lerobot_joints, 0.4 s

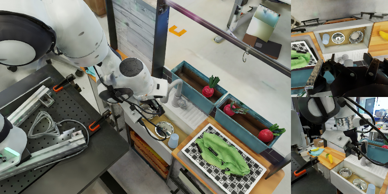R joints -38 36 14 -133 3 184 -26, 524 -205 166, 29 1 -96, 8 100 3, 85. Camera 145 -595 1044, 36 42 -83, 75 -66 -1
{"j1.pos": -37.9, "j2.pos": 36.2, "j3.pos": 14.2, "j4.pos": -132.8, "j5.pos": 2.9, "j6.pos": 184.0, "j7.pos": -25.6, "grip.pos": 100}

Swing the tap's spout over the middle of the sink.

{"j1.pos": -38.2, "j2.pos": 35.6, "j3.pos": 14.3, "j4.pos": -133.5, "j5.pos": 2.6, "j6.pos": 184.3, "j7.pos": -26.6, "grip.pos": 100}
